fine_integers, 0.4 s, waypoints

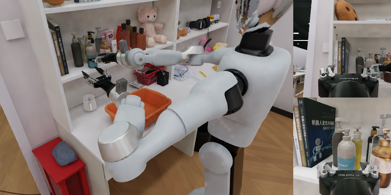R 789 93 411, 97 18 -17, 18 -98 0, 80. L 607 261 441, 96 -7 26, -8 -100 0, 68. Camera -159 778 835, 54 -66 -53, -78 -63 0
78870,9252,41084,-23016,-2137,-19465,8012,60705,26079,44082,18710,-731,24462,6841

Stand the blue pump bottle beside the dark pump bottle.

68054,8862,42054,-23061,-2113,-19456,8064,60704,26095,44083,18707,-734,24460,6860
